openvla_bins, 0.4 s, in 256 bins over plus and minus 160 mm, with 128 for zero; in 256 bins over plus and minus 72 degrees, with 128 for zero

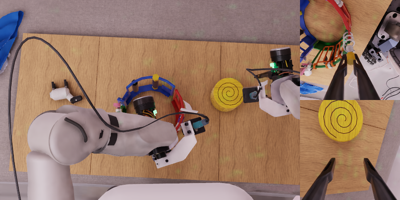R 244 -31 961, -36 -6 93, -13 -98 -12, 41. L 15 86 887, 1 15 99, 30 94 -14, 11. Camera 1058, 0 -18 -98

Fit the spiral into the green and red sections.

128 128 128 128 128 128 255 128 126 127 126 127 128 0
